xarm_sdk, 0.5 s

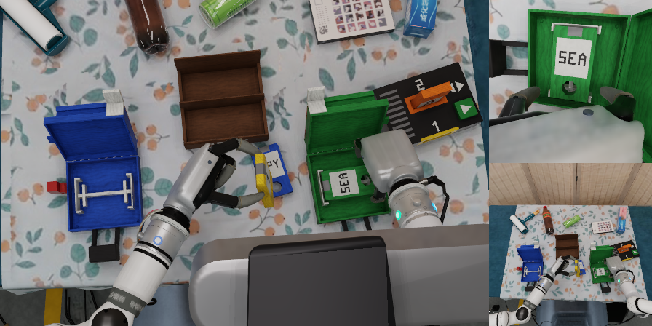R 366 -239 57, -18 16 -97, 97 16 -15, 75, tips -8 58 130, -8 150 137, -14 92 79, -32 91 75, -51 96 71. L 358 -39 195, -6 -99 -14, 99 -4 -14, 54, tips -4 61 136, -3 135 144, 8 87 85, 26 89 81, 44 95 78. Camera 203 -7 1102, 19 -1 -98, -8 -100 0
right.set_servo_cartesian([365.9, -239.0, 56.7, -171.1, -10.6, 97.8])
right.set_gripper_position(664)
right.move_thumb(-8.0, 57.7, 129.5)
right.move_index(-7.8, 149.7, 136.8)
right.move_middle(-14.4, 91.5, 79.4)
right.move_ring(-32.2, 91.1, 74.6)
right.move_little(-51.3, 96.2, 71.4)
left.set_servo_cartesian([357.8, -39.1, 194.9, -134.7, 78.6, 132.2])
left.set_gripper_position(477)
left.move_thumb(-3.5, 60.6, 136.3)
left.move_index(-2.5, 135.0, 144.3)
left.move_middle(8.0, 86.9, 85.5)
left.move_ring(25.6, 88.6, 80.8)
left.move_little(44.2, 95.0, 78.0)

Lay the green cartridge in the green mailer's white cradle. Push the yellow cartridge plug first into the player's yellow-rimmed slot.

right.set_servo_cartesian([365.2, -215.1, 83.8, -170.7, -23.8, 94.2])
right.set_gripper_position(747)
right.move_thumb(-8.0, 56.9, 129.5)
right.move_index(-7.8, 150.5, 136.8)
left.set_servo_cartesian([357.8, -39.1, 195.0, -134.6, 78.6, 132.3])
left.set_gripper_position(71)
left.move_thumb(-3.5, 60.5, 136.3)
left.move_index(-2.5, 134.7, 144.3)
left.move_ring(25.6, 88.6, 80.9)
